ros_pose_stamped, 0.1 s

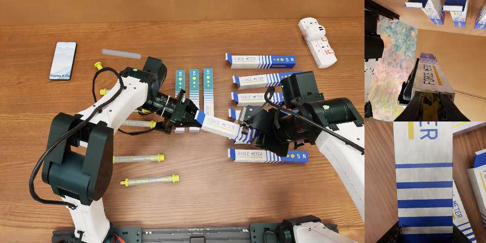R 247 -166 148, 11 32 -94, 94 -33 -1, 32. L 295 -27 151, -33 -90 -29, 94 -30 -15, 13. Camera 68 26 801, 34 0 -94, -3 -100 -1
right_pose: {position: {x: 0.2474, y: -0.1665, z: 0.1484}, orientation: {x: -0.804, y: -0.570, z: -0.138, w: 0.101}}
right_gripper: {position: 0.0319}
left_pose: {position: {x: 0.2955, y: -0.0266, z: 0.1514}, orientation: {x: 0.619, y: 0.510, z: -0.516, w: 0.302}}
left_gripper: {position: 0.0129}

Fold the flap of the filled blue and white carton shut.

right_pose: {position: {x: 0.2478, y: -0.1658, z: 0.1492}, orientation: {x: -0.802, y: -0.572, z: -0.141, w: 0.102}}
right_gripper: {position: 0.0299}
left_pose: {position: {x: 0.2993, y: -0.0123, z: 0.1494}, orientation: {x: 0.649, y: 0.476, z: -0.488, w: 0.339}}
left_gripper: {position: 0.0134}
